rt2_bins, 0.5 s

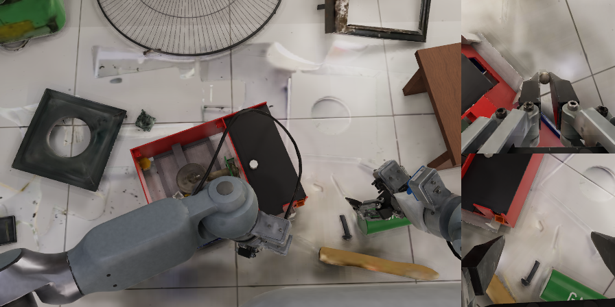R 333 -207 213, 43 36 -83, 67 -75 2, 84. L 228 -6 130, -9 -24 -97, -93 36 0, 10. Camera 105 62 1183, 30 -1 -96, -2 -100 0

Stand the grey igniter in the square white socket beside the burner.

0 128 128 128 128 128 128 44 155 168 151 129 128 189 255
